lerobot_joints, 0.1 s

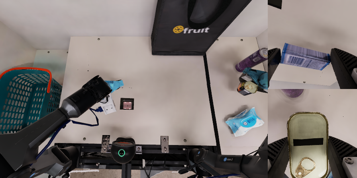R joints -38 103 -78 -1 54 0, 323 -533 238, 20 -17 -97, -58 -81 2, 53. L joints -40 95 -63 19 56 112, 300 131 228, 29 12 -95, -32 95 3, 83. Camera 118 -10 844, 28 2 -96, 1 -100 -1
{"right_j1.pos": -37.9, "right_j2.pos": 103.3, "right_j3.pos": -78.0, "right_j4.pos": -0.9, "right_j5.pos": 54.4, "right_j6.pos": 0.2, "right_grip.pos": 56, "left_j1.pos": -40.4, "left_j2.pos": 94.8, "left_j3.pos": -62.9, "left_j4.pos": 19.3, "left_j5.pos": 56.4, "left_j6.pos": 112.5, "left_grip.pos": 88}

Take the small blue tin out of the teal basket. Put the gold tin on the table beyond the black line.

{"right_j1.pos": -42.4, "right_j2.pos": 106.4, "right_j3.pos": -76.3, "right_j4.pos": -1.6, "right_j5.pos": 45.8, "right_j6.pos": 3.2, "right_grip.pos": 13, "left_j1.pos": -45.2, "left_j2.pos": 100.1, "left_j3.pos": -62.9, "left_j4.pos": 23.8, "left_j5.pos": 48.1, "left_j6.pos": 112.0, "left_grip.pos": 46}
